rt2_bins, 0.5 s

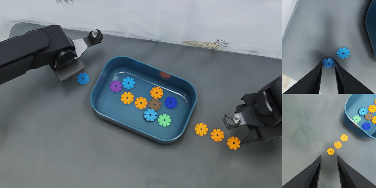R 367 -174 99, -26 34 -90, 88 46 -8, 38. L 491 254 24, 7 3 -100, -75 -66 -8, 30. Camera 100 10 1030, 33 5 -94, 15 -99 0

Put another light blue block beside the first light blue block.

0 128 128 128 128 128 128 158 128 128 128 128 128 128 191
